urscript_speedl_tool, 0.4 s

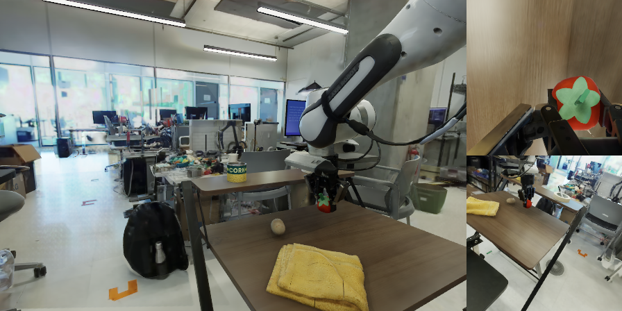R 291 260 672, 16 98 9, -52 1 85, 40. Camera 332, 0 16 99, 100 -2 0

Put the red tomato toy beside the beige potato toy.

speedl(in_tool([0.112, 0.036, -0.058, -0.08, 0.00, -0.53]), a=5)
rq_move(255)
